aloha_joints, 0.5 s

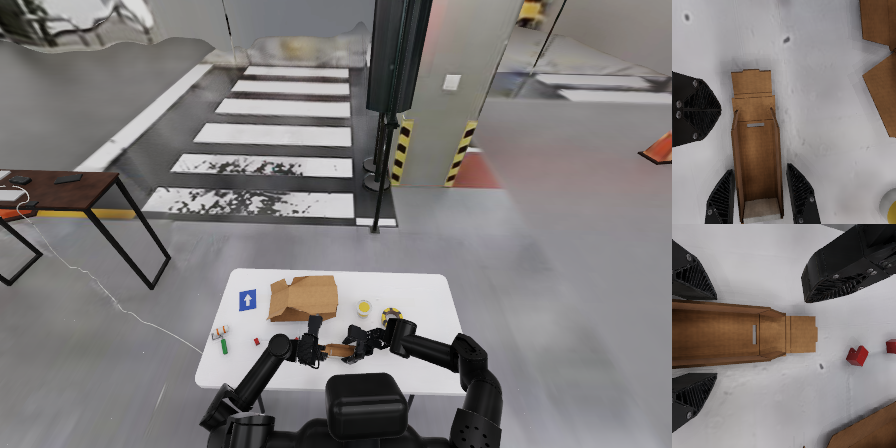R joints -63 -34 98 -85 -41 20 25, 415 11 19, 4 62 -79, 100 -6 0, 69. L joints -18 31 -29 -105 113 62 74, 373 105 66, 22 -20 -95, -12 -98 17, 0. Camera -52 58 1299, 70 1 -71, 3 -100 2
[-0.312, 0.545, -0.506, -1.830, 1.967, 1.083, 1.300, 0.00, -1.091, -0.592, 1.717, -1.483, -0.717, 0.343, 0.439, 0.64]

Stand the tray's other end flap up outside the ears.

[-0.312, 0.545, -0.506, -1.830, 1.967, 1.083, 1.300, 0.00, -1.086, -0.596, 1.723, -1.475, -0.707, 0.329, 0.446, 0.39]
